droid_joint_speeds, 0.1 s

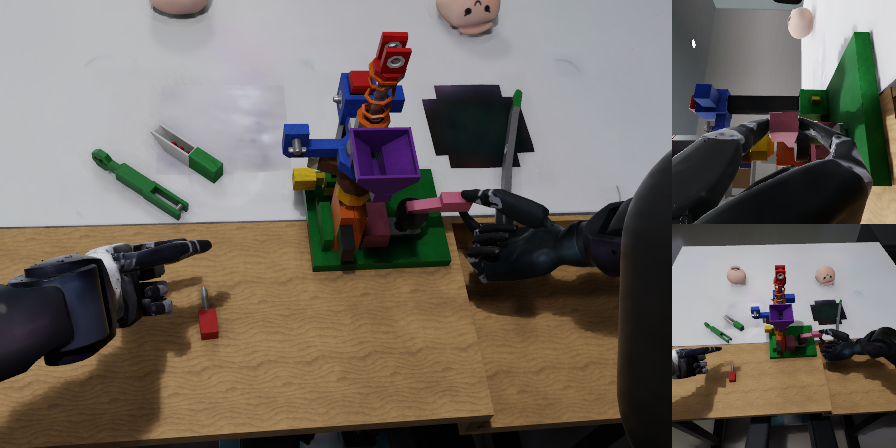R joints -48 -39 54 8 156 10 -48, 521 -111 84, 66 75 1, 3 -1 -100, 21, tips -3 96 168, -4 136 184, -16 93 120, -33 96 122, -55 97 120. L joints -65 74 -81 -31 -129 4 52, 417 216 157, 43 -88 -19, 49 41 -77, 46, tips -1 105 160, -1 173 167, 8 104 106, 27 105 107, 46 109 110. Camera 3 195 849, 53 -16 -83, -9 -99 13

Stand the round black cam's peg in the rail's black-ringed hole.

[0.01, 0.04, -0.01, 0.08, 0.02, 0.02, 0.04, 1.00, 0.000, 0.000, 0.000, 0.000, 0.000, 0.000, 0.000, 0.000, 0.000, 0.000, 0.000, 0.000, 0.000, 0.000, 0.000, 0.00, 0.00, 0.00, 0.00, 0.00, 0.00, 0.00, 0.44, 0.000, 0.000, 0.000, 0.000, 0.000, 0.000, 0.000, 0.000, 0.000, 0.000, 0.000, 0.000, 0.000, 0.000, 0.000]
